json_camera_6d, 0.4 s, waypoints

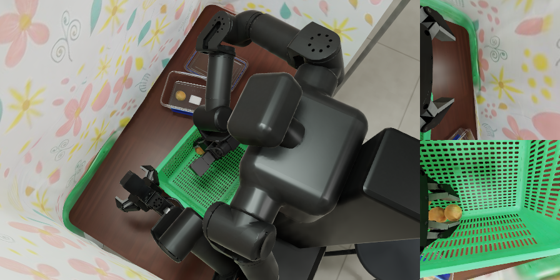R -29 36 1401, -41 14 90, -65 -74 -18, 45. L -245 126 1192, -64 -29 71, 60 -77 22, 107. Camera 1382, 0 -28 -96
{"right": {"position": [-0.029, 0.036, 1.401], "rotation": [-0.640, 0.659, -0.395, -0.651, -0.738, -0.177], "gripper": 0.045}, "left": {"position": [-0.245, 0.126, 1.192], "rotation": [-0.484, -0.567, -0.666, 0.596, -0.771, 0.224], "gripper": 0.107}}

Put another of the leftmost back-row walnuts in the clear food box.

{"right": {"position": [-0.030, 0.034, 1.402], "rotation": [-0.635, 0.662, -0.398, -0.656, -0.734, -0.174], "gripper": 0.000}, "left": {"position": [-0.245, 0.126, 1.192], "rotation": [-0.484, -0.567, -0.666, 0.596, -0.771, 0.224], "gripper": 0.107}}
